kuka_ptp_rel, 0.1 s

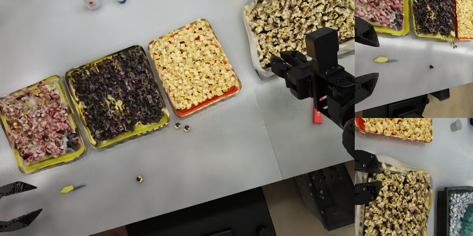R joints 11 -30 -8 -119 -32 62 1, 436 -344 80, 63 8 -77, 13 -99 0, 14. L joints 34 67 7 -97 12 -14 -63, 260 337 99, 0 -65 -76, -100 0 -1, 50. Camera 284 -79 847, 10 3 -99, -28 -96 -6

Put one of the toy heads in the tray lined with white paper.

R: PTP_REL {A1 -2.10, A2 -0.77, A3 1.16, A4 3.59, A5 0.79, A6 -1.79, A7 1.30}
R: GRIP(0.0)
L: GRIP(50.4)
